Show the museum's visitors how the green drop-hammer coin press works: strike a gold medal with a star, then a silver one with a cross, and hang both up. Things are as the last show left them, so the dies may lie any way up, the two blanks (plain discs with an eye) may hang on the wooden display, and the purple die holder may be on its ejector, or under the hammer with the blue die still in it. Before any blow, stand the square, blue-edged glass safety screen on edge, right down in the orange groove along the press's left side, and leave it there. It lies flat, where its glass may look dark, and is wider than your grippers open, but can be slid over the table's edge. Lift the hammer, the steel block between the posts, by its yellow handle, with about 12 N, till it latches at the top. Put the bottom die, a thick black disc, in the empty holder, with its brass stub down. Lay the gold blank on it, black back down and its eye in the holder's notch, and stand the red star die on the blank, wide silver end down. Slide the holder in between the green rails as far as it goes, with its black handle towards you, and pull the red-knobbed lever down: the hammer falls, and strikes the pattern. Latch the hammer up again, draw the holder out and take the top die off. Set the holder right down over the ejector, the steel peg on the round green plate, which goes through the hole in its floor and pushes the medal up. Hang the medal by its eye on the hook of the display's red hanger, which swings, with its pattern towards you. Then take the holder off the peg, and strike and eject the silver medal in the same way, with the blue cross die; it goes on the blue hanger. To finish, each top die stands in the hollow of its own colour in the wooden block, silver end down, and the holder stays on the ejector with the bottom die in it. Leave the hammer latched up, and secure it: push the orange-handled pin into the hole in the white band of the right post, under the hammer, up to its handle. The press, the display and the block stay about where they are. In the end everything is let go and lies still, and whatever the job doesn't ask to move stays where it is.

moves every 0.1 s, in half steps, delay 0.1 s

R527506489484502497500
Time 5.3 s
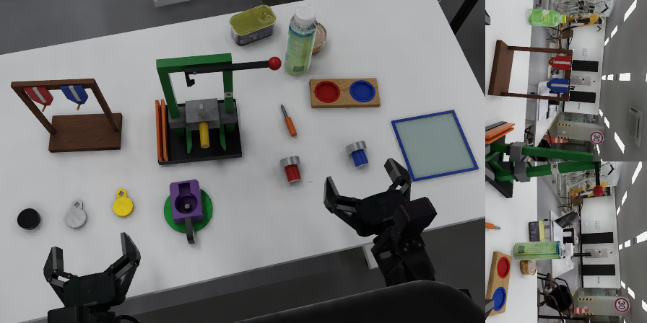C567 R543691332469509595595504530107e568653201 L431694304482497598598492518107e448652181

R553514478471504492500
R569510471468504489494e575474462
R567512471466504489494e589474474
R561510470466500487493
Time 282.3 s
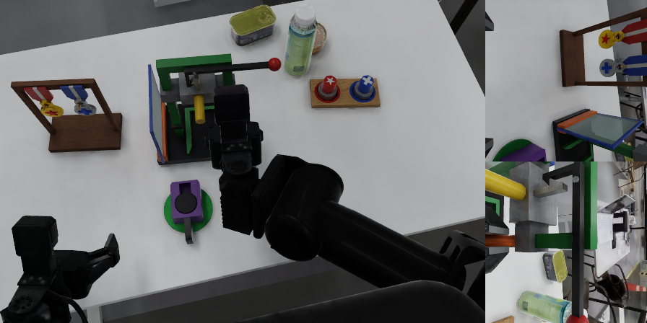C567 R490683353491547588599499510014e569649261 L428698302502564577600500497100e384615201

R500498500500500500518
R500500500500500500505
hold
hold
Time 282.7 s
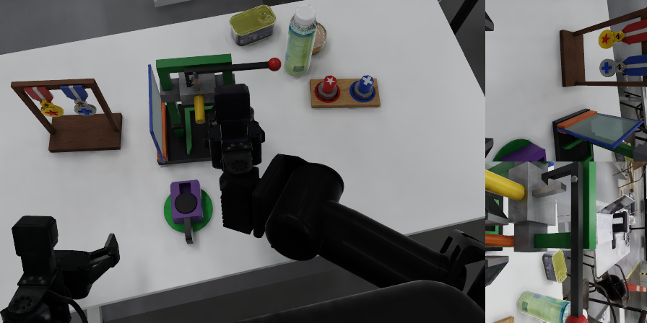C567 R490683353491547588599500510033e569649261 L428698302502564577600500497100e384615201

hold
R507486475
R514474452
R521474437500500500507
R528478434500498500507
R520490453498498500505
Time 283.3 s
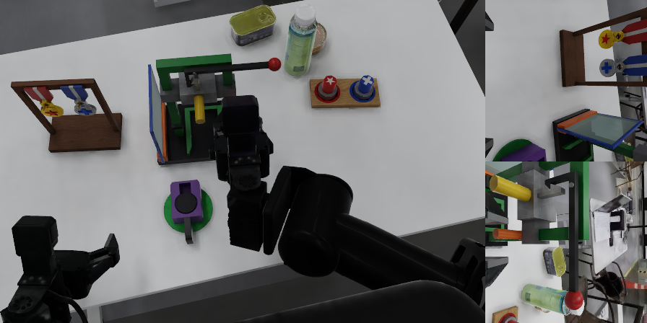C567 R493677344492547588600500510037e575650258 L428698302502564577600500497100e384615201

R534500462498500500531
R551504460498500500530
R560508459498500500520
R539504471500500500505
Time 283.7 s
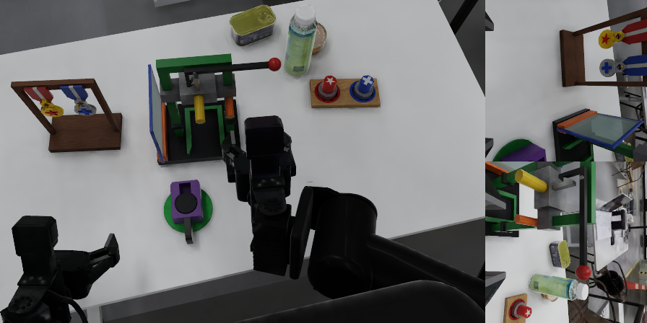C567 R501676336491547588599500510067e584649253 L428698302502564577600500497100e384615201

R532504476500500500531
R532504476500500500531
R533506478498500500521
R526504483498500500505
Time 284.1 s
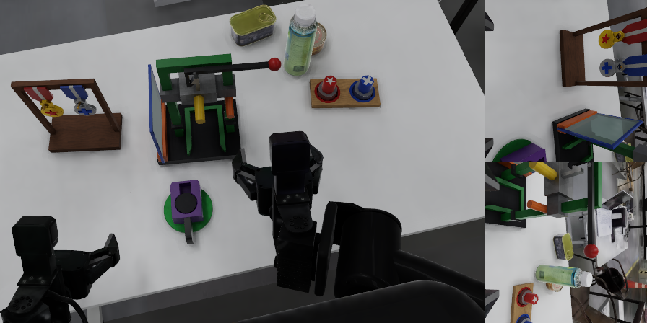C567 R508677332491547588599500510098e592648249 L428698302502564577600500497100e384615201

R519502486e515500479
R515504487e510502480
R515504489
R514502491
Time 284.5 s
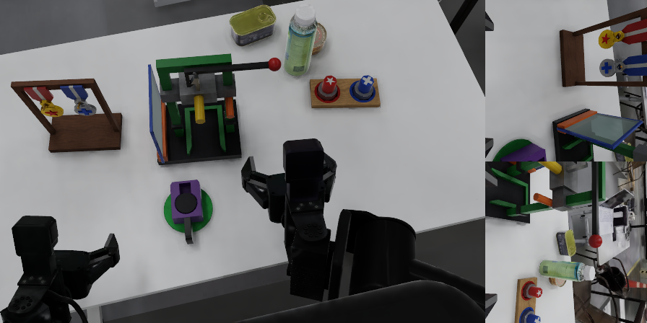C567 R512677329491548588599500510100e595648245 L428698302502564577600500497100e384615201

R512502490
R512504490
R509502494
R505502497
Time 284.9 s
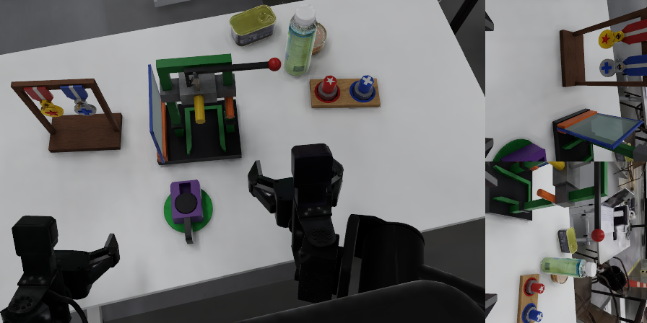C567 R514677327491548587599500510100e598647244 L428698302502564577600500497100e384615201

hold
hold
hold
hold
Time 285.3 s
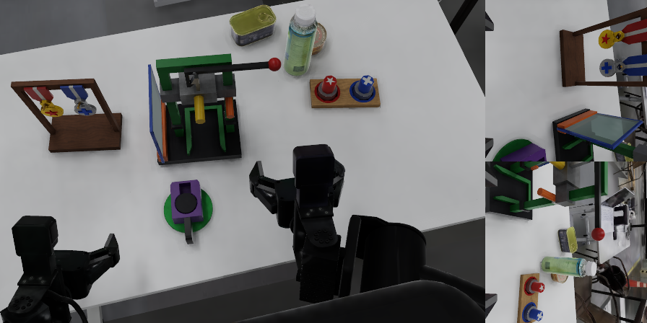C567 R515677327491548587599500510100e598647244 L428698302502564577600500497100e384615201

hold
hold
hold
hold
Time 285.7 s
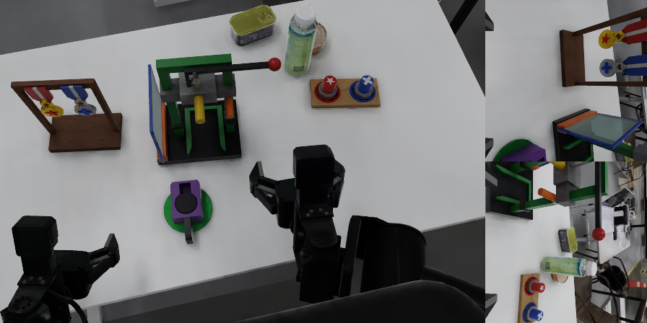C567 R515677327491548587599500510100e598647244 L428698302502564577600500497100e384615201

hold
hold
hold
hold
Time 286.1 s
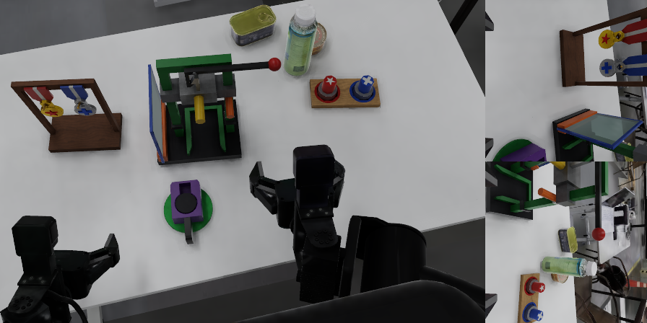C567 R515677327491548587599500510100e598647244 L428698302502564577600500497100e384615201

done
